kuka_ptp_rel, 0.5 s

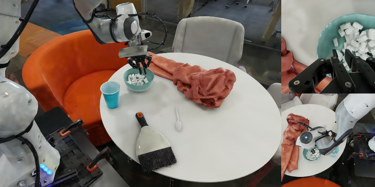R joints 17 29 -6 -116 -21 147 -7, 613 97 105, 12 -22 -97, -57 79 -25, 21. Camera 28 -496 701, 51 54 -67, 72 -69 -1

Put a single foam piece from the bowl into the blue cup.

PTP_REL {A1 -2.25, A2 5.10, A3 0.53, A4 0.30, A5 -2.29, A6 6.78, A7 -6.36}
GRIP(21.6)
